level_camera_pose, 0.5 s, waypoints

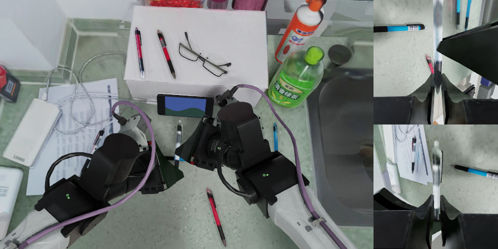R -9 624 145, -61 66 44, 71 70 -7, 9. L -24 634 96, 64 65 41, 72 -69 -3, 9. Camera 760, 0 95 31, 100 0 0
R498656286439566544571570493009 L494658274564565541572431497009

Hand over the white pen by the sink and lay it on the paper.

R503651285439566543571570493036 L490658274564565541572431496000
